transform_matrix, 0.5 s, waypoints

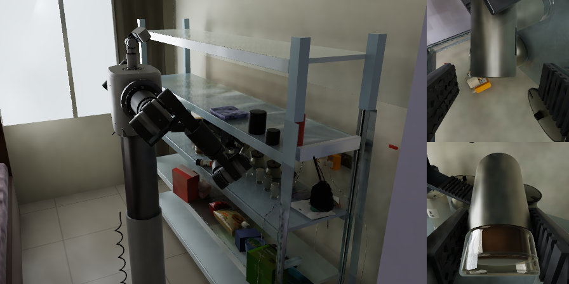R 586 98 106, 76 63 -13, 64 -77 0, 39. L 610 158 133, 39 -85 -36, 16 45 -88, 58. Camera -287 -1655 904, 35 87 -34, 93 -37 0
right matrix: 0.102 0.638 0.763 0.586 0.085 -0.770 0.633 0.098 0.991 0.000 -0.133 0.106; gripper: 0.039
left matrix: -0.906 0.163 0.390 0.610 -0.283 0.450 -0.847 0.158 -0.314 -0.878 -0.362 0.133; gripper: 0.058

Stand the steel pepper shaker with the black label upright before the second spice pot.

right matrix: 0.098 0.637 0.765 0.586 0.090 -0.771 0.630 0.098 0.991 0.007 -0.133 0.106; gripper: 0.026
left matrix: -0.906 0.167 0.388 0.621 -0.283 0.443 -0.851 0.136 -0.315 -0.881 -0.354 0.124; gripper: 0.026
